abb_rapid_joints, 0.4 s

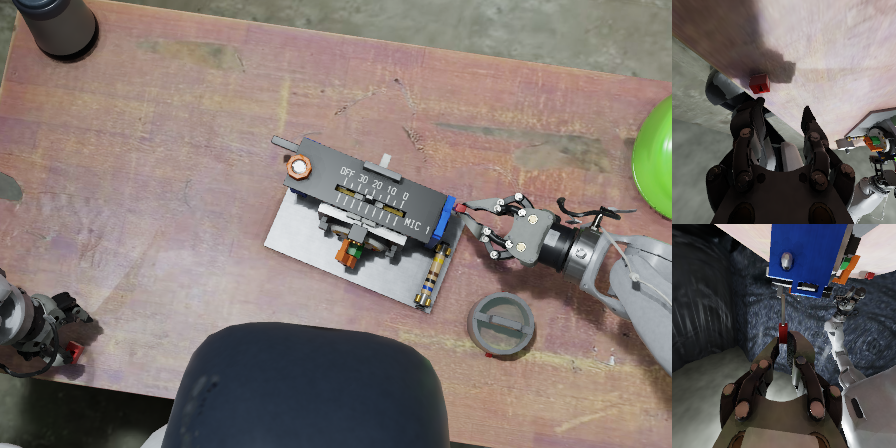R joints -31 -25 -1 -87 122 29 35, 396 -161 194, 28 92 -27, -96 25 -16, 10. L joints 9 0 37 -113 -71 35 -10, 157 367 78, -7 -26 -96, 89 -46 6, 46. Camera 181 -15 1303, 15 2 -99, 15 -99 0
T_ROB_R: MoveAbsJ [-31.4,-25.2,-0.9,-86.6,122.3,28.6,35.2], vmax, fine, tool0;
T_ROB_R: g_MoveTo 9.9;
T_ROB_L: MoveAbsJ [9.3,0.1,37.5,-113.0,-70.9,34.6,-9.9], vmax, fine, tool0;
T_ROB_L: g_MoveTo 46.2;

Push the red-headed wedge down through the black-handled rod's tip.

T_ROB_R: MoveAbsJ [-32.0,-26.7,-1.4,-84.0,121.8,28.9,36.5], vmax, fine, tool0;
T_ROB_R: g_MoveTo 0.0;
T_ROB_L: MoveAbsJ [10.6,0.9,38.9,-110.8,-73.6,32.7,-8.9], vmax, fine, tool0;
T_ROB_L: g_MoveTo 47.0;
